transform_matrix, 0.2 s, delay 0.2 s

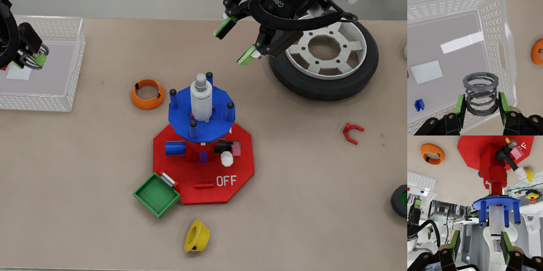R 473 -39 257, -43 65 -62, -84 -55 0, 60. L 559 357 100, -3 -38 -93, -18 -91 38, 48. Camera -13 -8 861, 47 2 -88, 2 -100 -1
right matrix: 0.344 -0.836 -0.427 0.473 -0.520 -0.548 0.655 -0.039 -0.782 -0.003 -0.623 0.257; gripper: 0.060
left matrix: 0.983 -0.180 -0.031 0.559 -0.178 -0.909 -0.376 0.357 0.040 0.375 -0.926 0.100; gripper: 0.048

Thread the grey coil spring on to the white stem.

right matrix: 0.294 -0.840 -0.455 0.492 -0.458 -0.542 0.705 0.057 -0.839 0.001 -0.544 0.271
left matrix: 0.884 -0.459 -0.087 0.520 -0.417 -0.693 -0.588 0.304 0.210 0.556 -0.804 0.144; gripper: 0.008
